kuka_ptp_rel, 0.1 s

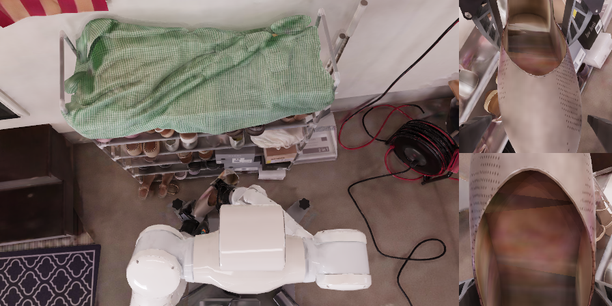R joints -91 -81 43 -78 -80 -5 35, 296 85 -86, 33 49 -81, 59 56 58, 64. L joints 135 -77 -83 -93 47 -9 1, 209 157 -75, 75 -26 -61, -64 -52 -57, 87. Camera -39 48 1362, 32 0 -95, 0 -100 1

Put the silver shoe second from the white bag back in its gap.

R: GRIP(25.0)
L: PTP_REL {A1 -0.76, A2 -0.33, A3 0.33, A4 0.36, A5 0.19, A6 0.40, A7 -0.24}
L: GRIP(87.5)
